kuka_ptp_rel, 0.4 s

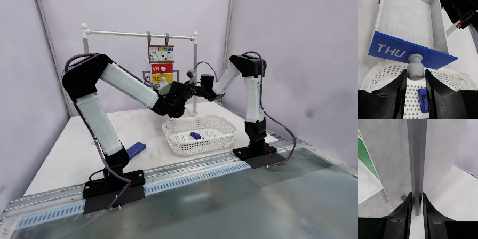R joints 18 103 49 56 -27 0, 450 -80 183, 71 71 2, 71 -71 1, 12. L joints -76 76 37 15 -67 -52, 222 21 178, 98 -13 -17, -3 -87 50, 24. Camera -499 243 456, 86 -30 -40, -33 -94 0

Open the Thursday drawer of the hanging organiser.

R: PTP_REL {A1 -0.13, A2 0.02, A3 -0.13, A4 0.25, A5 -0.02, A6 -0.34}
R: GRIP(0.0)
L: PTP_REL {A1 -0.37, A2 0.20, A3 0.54, A4 -1.57, A5 -0.67, A6 -0.82}
L: GRIP(40.1)
